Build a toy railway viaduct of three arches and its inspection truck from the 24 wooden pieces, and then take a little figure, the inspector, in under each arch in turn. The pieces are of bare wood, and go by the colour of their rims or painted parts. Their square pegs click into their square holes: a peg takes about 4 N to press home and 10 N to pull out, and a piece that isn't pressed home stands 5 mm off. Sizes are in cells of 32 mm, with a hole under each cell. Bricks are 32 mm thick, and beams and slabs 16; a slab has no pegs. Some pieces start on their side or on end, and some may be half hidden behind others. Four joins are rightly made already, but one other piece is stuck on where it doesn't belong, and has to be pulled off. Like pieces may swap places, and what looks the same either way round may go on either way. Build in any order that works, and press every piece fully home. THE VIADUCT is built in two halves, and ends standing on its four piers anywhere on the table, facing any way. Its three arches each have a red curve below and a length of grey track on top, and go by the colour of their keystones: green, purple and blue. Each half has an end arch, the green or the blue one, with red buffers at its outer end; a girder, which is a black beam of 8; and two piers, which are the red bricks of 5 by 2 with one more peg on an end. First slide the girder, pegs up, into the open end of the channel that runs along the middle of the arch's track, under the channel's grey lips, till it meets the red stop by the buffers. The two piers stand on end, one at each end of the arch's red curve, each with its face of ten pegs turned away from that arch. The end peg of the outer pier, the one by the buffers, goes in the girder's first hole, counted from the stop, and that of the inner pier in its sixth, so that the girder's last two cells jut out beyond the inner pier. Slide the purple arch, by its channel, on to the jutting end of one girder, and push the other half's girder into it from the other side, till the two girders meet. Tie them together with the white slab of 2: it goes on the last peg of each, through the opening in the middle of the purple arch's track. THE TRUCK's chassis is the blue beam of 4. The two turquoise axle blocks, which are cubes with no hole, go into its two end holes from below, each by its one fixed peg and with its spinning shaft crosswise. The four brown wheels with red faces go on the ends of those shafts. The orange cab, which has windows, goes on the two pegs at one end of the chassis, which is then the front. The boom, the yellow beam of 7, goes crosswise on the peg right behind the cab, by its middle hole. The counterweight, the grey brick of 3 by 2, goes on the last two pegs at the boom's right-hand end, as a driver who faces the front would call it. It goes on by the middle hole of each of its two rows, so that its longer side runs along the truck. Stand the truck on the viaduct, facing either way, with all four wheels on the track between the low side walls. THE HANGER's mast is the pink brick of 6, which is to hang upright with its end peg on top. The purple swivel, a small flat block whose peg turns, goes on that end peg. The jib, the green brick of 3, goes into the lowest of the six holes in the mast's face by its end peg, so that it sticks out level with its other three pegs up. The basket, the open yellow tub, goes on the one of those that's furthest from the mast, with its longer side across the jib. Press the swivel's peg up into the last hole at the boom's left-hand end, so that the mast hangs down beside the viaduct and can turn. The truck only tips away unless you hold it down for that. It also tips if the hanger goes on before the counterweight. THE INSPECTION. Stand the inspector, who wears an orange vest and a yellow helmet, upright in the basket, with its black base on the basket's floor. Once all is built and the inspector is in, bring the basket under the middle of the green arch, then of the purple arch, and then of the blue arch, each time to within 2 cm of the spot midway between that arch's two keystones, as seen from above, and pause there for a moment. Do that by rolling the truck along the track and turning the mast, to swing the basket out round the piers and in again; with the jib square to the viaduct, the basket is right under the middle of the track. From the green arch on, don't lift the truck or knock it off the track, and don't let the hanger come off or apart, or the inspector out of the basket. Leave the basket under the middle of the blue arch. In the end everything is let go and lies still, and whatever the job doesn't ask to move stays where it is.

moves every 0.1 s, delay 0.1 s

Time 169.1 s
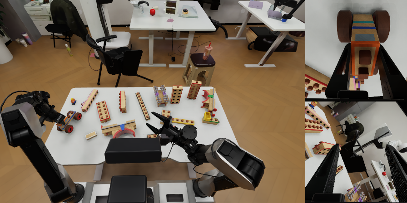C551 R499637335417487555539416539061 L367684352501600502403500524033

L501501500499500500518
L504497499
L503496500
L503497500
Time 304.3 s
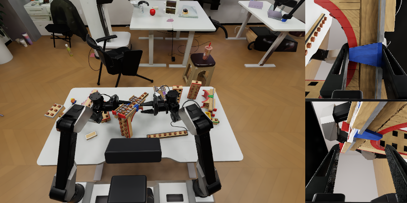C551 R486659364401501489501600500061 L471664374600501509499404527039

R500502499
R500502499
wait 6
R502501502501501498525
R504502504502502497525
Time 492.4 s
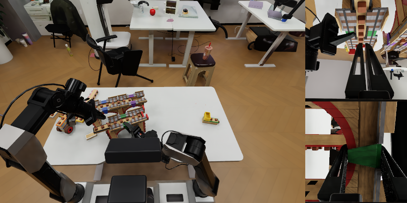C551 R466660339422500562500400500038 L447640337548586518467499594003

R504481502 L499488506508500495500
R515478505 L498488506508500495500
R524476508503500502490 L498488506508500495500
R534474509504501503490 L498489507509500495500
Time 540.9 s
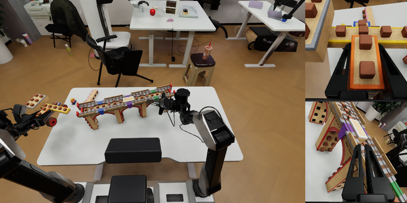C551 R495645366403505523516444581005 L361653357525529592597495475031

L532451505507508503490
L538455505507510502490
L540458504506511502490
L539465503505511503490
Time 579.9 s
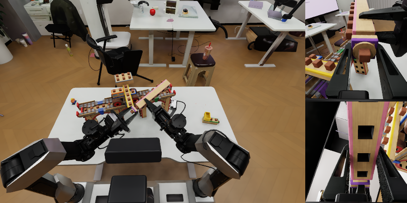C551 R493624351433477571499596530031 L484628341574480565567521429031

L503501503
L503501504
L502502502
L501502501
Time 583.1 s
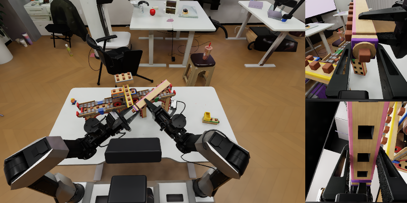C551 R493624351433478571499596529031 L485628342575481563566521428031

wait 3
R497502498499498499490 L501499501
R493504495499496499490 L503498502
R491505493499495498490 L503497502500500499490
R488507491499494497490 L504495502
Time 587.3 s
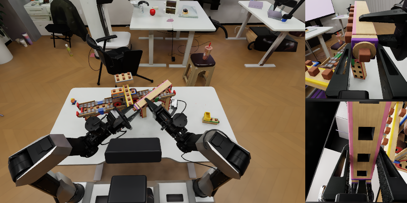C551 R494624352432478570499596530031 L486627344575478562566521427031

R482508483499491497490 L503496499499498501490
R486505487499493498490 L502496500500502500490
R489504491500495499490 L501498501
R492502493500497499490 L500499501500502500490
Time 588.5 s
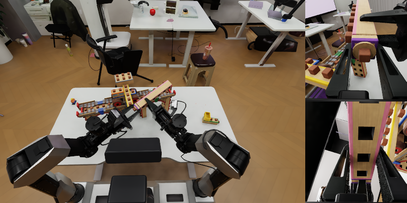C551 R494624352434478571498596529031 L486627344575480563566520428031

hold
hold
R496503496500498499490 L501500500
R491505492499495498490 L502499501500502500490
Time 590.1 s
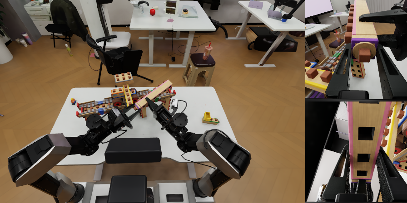C551 R495624352433478571499596528031 L487627345577481561564520426031

R490503492500495499490
R493502494500497499490
R495501496500498500490 L500499500
R497500497500499500490 L499499500
R499499499500500501490 L499499499500500500490
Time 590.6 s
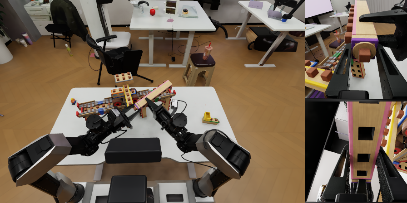C551 R495624352433478571499596528031 L487627345577480561564520426031

R501499500500501501490
hold
hold
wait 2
R494503494500497499490 L501500501
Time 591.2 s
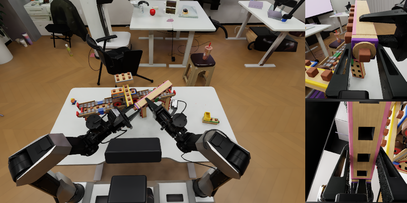C551 R494624352434478572499596528031 L487628345577480561564520425031

R489506490499493498490 L502499502
R484508486498490497490 L503498502500501499490
R480509482498488496490 L503496502
R475511478498485495490 L504495503
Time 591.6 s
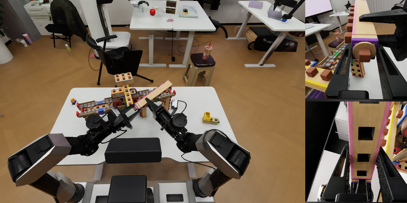C551 R495624352433479572499596528031 L487628345577481560563519425031

R471513474498483495490 L505494504501501498490
R471513475498483495490 L505495504
R471513475498484495490 L505496503
R471513474498484496490 L505495503
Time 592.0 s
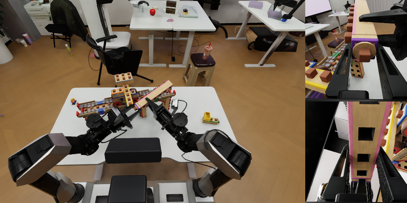C551 R495624352433479571499596528031 L487628345578481560563519425031

R471513474498484496490 L505495503
R471513474498484495490 L506496503
R471513474498484495490 L506496504
R477510480498488497490 L504497502
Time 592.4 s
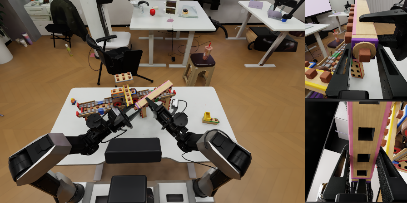C551 R495624352433479571499596528031 L487627345578481560563519425031

R482507484499491498490 L502497501
R485505488499494498490 L500498501501500499490
R488504491499495499490 L499498501
R488503491499495499490
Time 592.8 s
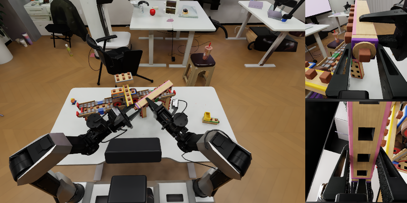C551 R495624352433479571499596528031 L487627345578480560563519424031

R491503493500496499490 L500499501
R493502495500498499490 L500499500500500500490
R496501497500499500490 L499499500
R498500499500499500490
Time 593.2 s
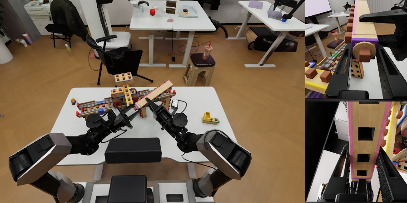C551 R495624352434479572499596528031 L487627345578481560563519424031

R500499501500501500490 L499500501
R502499501
R501499501
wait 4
R503499503500502501490 L499500500
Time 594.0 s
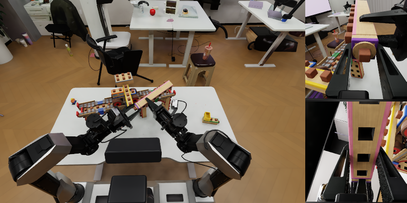C551 R495624352434479572499596528031 L487628345578481560563519424031

R505498504500503501490 L499501500
R505498504500503501490
R507497505500504501490 L499501500
R509496506500505502490 L499502500499500501490
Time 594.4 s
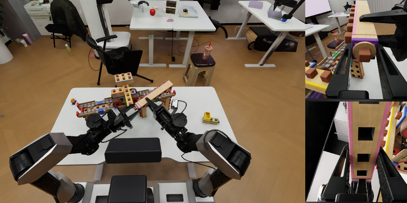C551 R495624352434479572500596528031 L487628345578480560563519424031

R510496507500505502490 L499502499
R510496506500505502490
R510496506501505501490
R510496506501504501490
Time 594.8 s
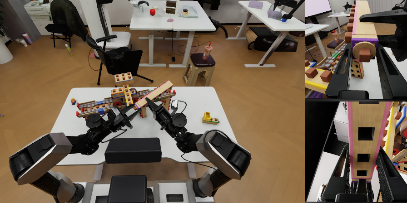C551 R495624352435479573500596527031 L487628345578480560563518424031

R510496507500504502490
R510496507500505502490
R510496506501505501490
R510496507501504501490
R510496506501504501490
R510496507501505501490
R510496507500505502490
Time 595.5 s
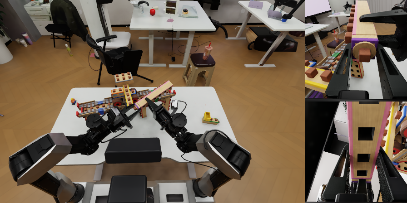C551 R495624352435479573499596527031 L487628345578480560563518424031

R510496506500505502490
R510496506501505501490
R510496506501504501490
R510496506501504501490 L499501500500500500522
R510496507501504501490 L499501500500500500522
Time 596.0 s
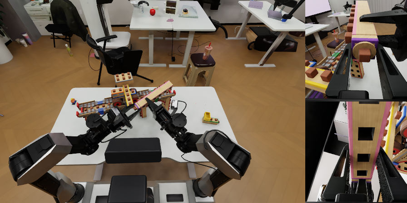C551 R495624353435479573499596527031 L487628345578481560563518424034

R509496506501504501490 L500501500500500501517
R495501496
R494502496
R496502498
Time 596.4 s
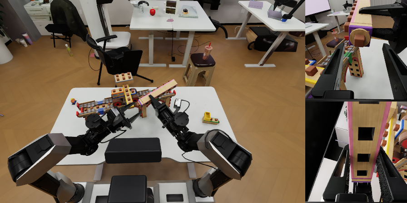C551 R499623355440477576499596528031 L486628345578481560562518424051

R498502499
R498502499 L493502496
R499502500 L486503491
R506505499500497496490 L482510482498503503500
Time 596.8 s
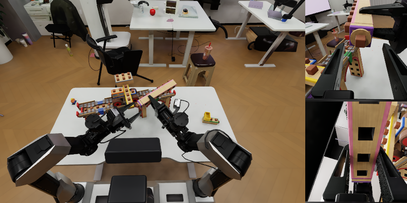C551 R498623355439477576499596528031 L485629344578482560562518424051

R513508499501495492490 L481514475496506506500
R515504501501499495490 L487511484497504505500
R518506499502497492490 L495513486495506507500
R521512495503492487490 L500520483492510510500
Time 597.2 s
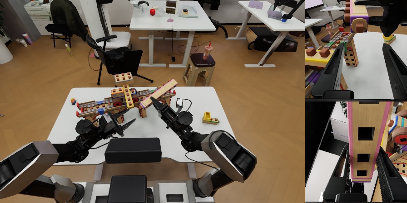C551 R501626353430482569507595531031 L480634336584491553554518418051

R526514495503492486490 L503520484490512511500
R522513493503491486490 L506515487491512510500
R516513491503490486490 L508514489490512509500
R514512491503490487490 L508514488489512508500
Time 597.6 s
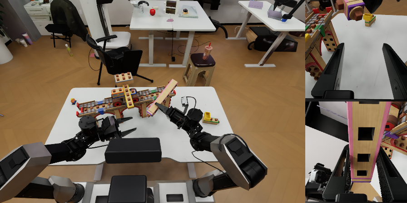C551 R507632350418494557520591537031 L482641330592509539538513408051

R510510490503489488490 L506513488489512508500
R509509489504489488490 L505514487488512508500
R507509488504489488490 L505513487487512507500
R507509488504488488490 L506514487487512507500
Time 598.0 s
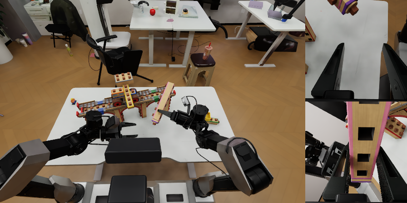C551 R510637345409507541528584547031 L485647323595524519519500402051

R507509487503488489490 L513519492486511507500
R507508488503489489490 L519524496486511506500
R507508488503489490490 L523525498489509505500
R507507489503490491490 L525524498492506504500
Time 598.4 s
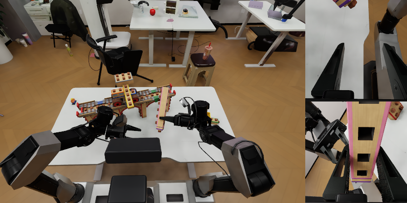C551 R513642338405521525532575558031 L490654321595532499505483402051

R507509490502490490490 L516513498495504502500
R507509490501490490490 L506505498
R508509490501490490490
R509511489502489489490
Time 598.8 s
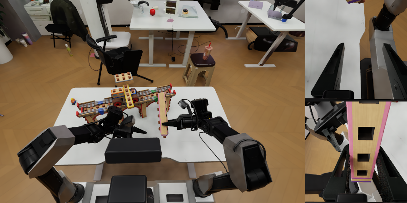C551 R516646333406534511532566568031 L495659320593535492501477403051

R511513488501489488490
R512514487501489487490
R513514486501488487490
R513514486501488487490
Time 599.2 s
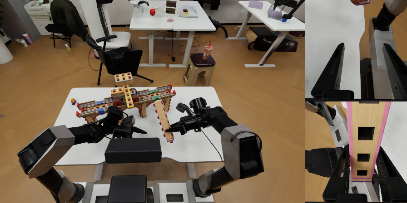C551 R520652327413550497529556577031 L495659320593535492501477403051

R513514487500488487490
R513514487501488487490
R514514487501488488490
R514514486501487488490
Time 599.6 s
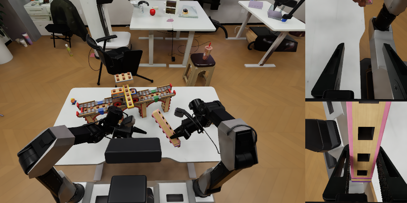C551 R527659321428567483523546586031 L495659320593535492501477403051

R513515488502487487490
R512515489503487487490
R511516491503487488490
R511516494503487489490
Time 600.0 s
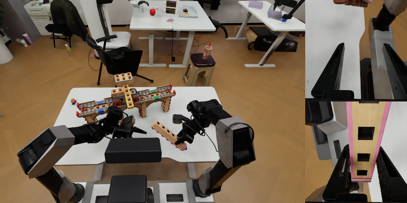C551 R532665317443579477515538591031 L495659320593535492501477403051

R506511496501492493490
R504510497501494494490
R505512498503493493490
R504512498503493494490
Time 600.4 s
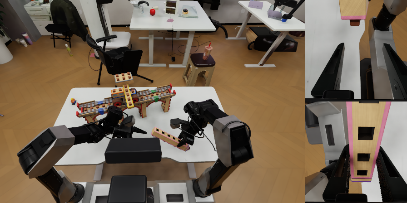C551 R535670317457587475507531595031 L495659320593535492501477403051

R503509498502495495490
R502508498501496496490
R502508499501495496490
R502508499502495496490
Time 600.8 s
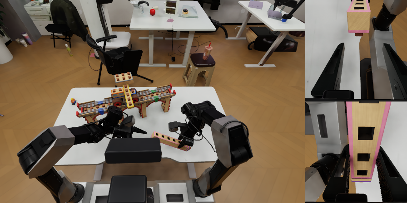C551 R536673317464590476502527596031 L495659320593535492501477403051

R502509499502496496490
R501506499501497497490
R501503498
R501501499
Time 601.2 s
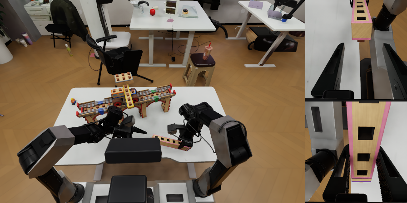C551 R537675317469592477498524597031 L495659320593535492501477403051

hold
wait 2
L507502500500499501500
L513505499
L519507497501499501500
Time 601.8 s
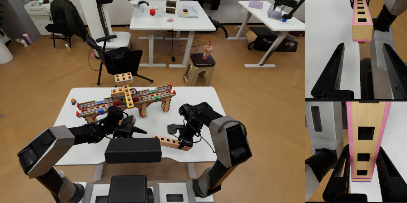C551 R537675317469592477498524597031 L497659320593535493501477403051

L521510498
L518507498
L514506499
L512505499
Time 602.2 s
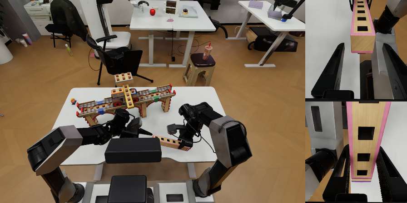C551 R537675317469592477498524597031 L503662320593536494502477403051

L511504499
L509504499
L508503500
L508504500
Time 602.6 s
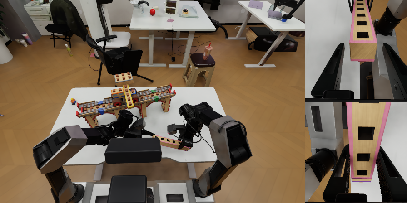C551 R537675317469592477498524597031 L507663319593536494502477403051

L508504500
L508504499
L505502500500499501460
L503501500500500500460
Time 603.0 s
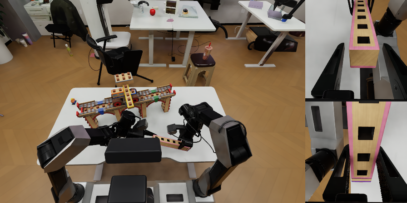C551 R537675317469592477498524597031 L509664319593536494503477403044

L501500500500500500464
L501500500500500500470
L501500500500500500470
L501500500500500500470
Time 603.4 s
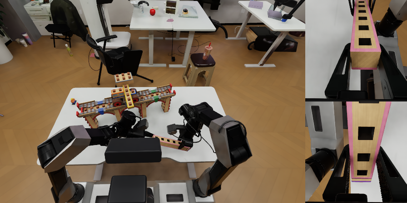C551 R537675317469592476498524597031 L509664319593537494503477403032

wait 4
R499500500500500500521
R499500500500500500521
R500500500500500500518
hold
L500498501
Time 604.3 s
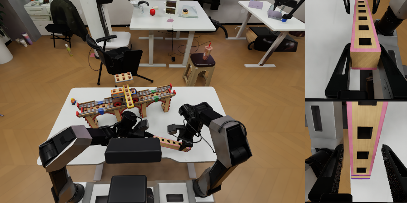C551 R537675317469592476498524597051 L510665319592538494503476403032

L500498501
L500498501
R503492502 L500498501
R506484504
R517483514501501498500
R526486521502502496500
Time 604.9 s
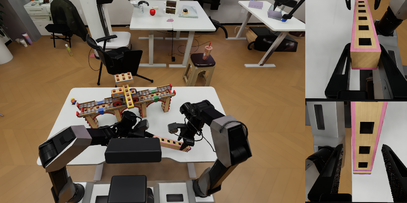C551 R539672317470592476497525597052 L510665319593537494503476403032

R524491520502503496500
R524495520503503496500
R528499522504502495500
R531500524504503494500
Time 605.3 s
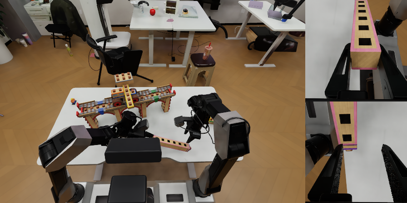C551 R548669326474595480501521598052 L510665319593537494503476403032

R521500516502502496500
R521500516502502496500
R527499519503502494500
R532499523504503494500
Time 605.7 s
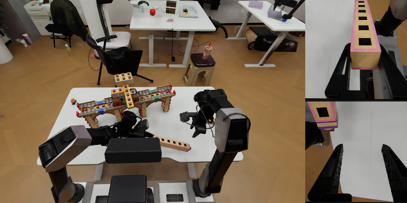C551 R557669333481597484504517598052 L510665319593537494503476403032

R521500516503502496500
R521500516503502496500
R527500519504501495500
R533501523504503494500
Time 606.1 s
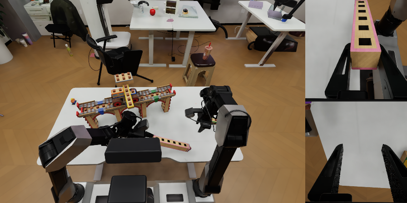C551 R568669342488599491508510599052 L510665319593537494503476403032

R522501515502502496500
R521501515502502495500
R526502519503502494500
R532503523504502494500
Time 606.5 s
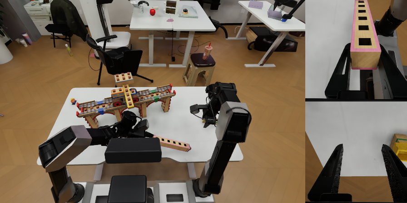C551 R576669348494600494511507599052 L510665319593537494503476403032

R522503516502501496500
R521506516502502496500
R525510519502501495500
R530512522502502494500
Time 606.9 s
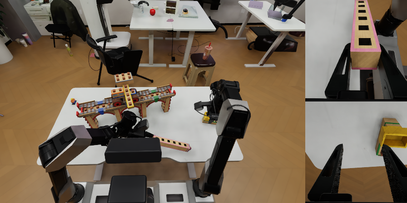C551 R585671355500600498512502599052 L510665319593537494503476403032

R520509515501502496500
R517512514501501497500
R519515514500501497500
R520518514499502497500
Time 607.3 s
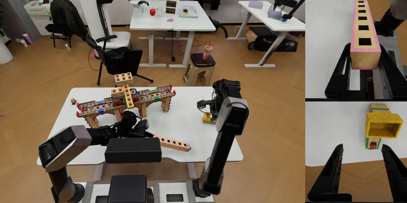C551 R594676363506600499515500599052 L510665319593537494503476403032

R516516511499501497500
R511511508
R508509506
R508508504
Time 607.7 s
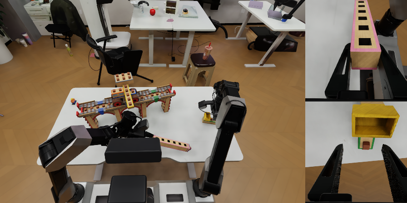C551 R598681366508600498516500599052 L510665319593537494503476403032

R507509503500501499500
R505508501
R504508501
R505507501
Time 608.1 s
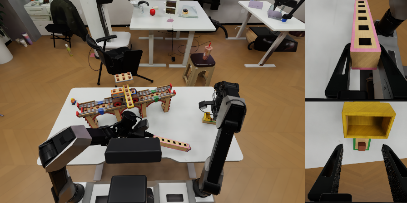C551 R599684368509600499516499599052 L510665319593537494503476403032

R505507501499500499500
R504506501
R503503500
R502501499
